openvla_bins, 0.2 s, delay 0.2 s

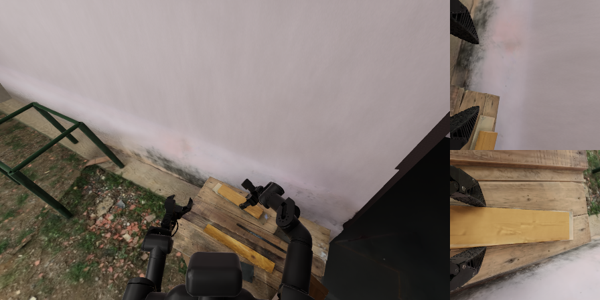R 117 346 1342, -42 39 82, 60 -56 57, 63. L -253 272 1235, 16 -48 86, 98 14 -10, 95. Camera 1232, 2 -70 -71

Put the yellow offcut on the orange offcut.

128 127 128 128 129 128 215 128 128 128 128 128 128 255
